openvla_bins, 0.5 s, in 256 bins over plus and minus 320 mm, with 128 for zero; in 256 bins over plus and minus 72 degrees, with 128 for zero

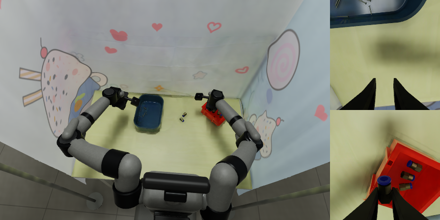R 279 -7 1249, -1 50 87, 34 -82 47, 17. L -246 -18 1186, -2 49 87, -21 85 -48, 22. Camera 1182, 2 -49 -87

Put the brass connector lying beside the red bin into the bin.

145 132 137 128 148 164 0 128 128 128 128 128 128 60
